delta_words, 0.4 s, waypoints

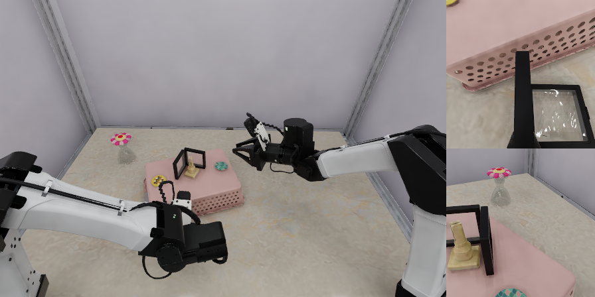R 54 475 576, -88 22 43, 44 -1 90, 25. L -99 574 351, -9 72 69, 99 12 0, 10. Camera 650, 1 64 77, 100 -2 0

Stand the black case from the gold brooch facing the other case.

R right 0 tipaway 0 open 1 L right 7 up 54 away 14 tipnear 16 ccw 15 tipright 10 close 10
